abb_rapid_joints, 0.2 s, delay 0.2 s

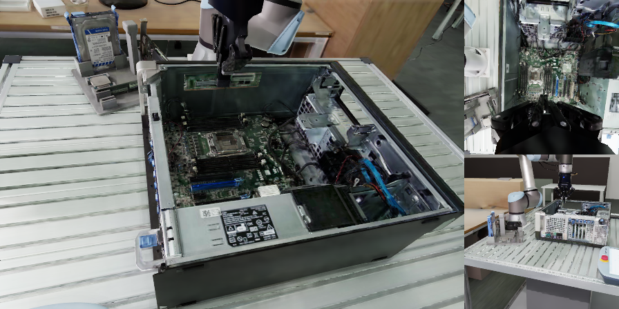R joints 56 -107 120 -103 -90 54, 372 -93 222, 0 0 -100, 100 4 0, 2. Camera 768 -226 489, -62 28 -73, 25 96 15
MoveAbsJ [56.0,-106.8,119.7,-103.5,-90.4,53.8], vmax, fine, tool0;
g_MoveTo 1.9;

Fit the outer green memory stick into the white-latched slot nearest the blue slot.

MoveAbsJ [63.0,-96.0,125.5,-120.2,-90.4,63.5], vmax, fine, tool0;
g_MoveTo 0.3;
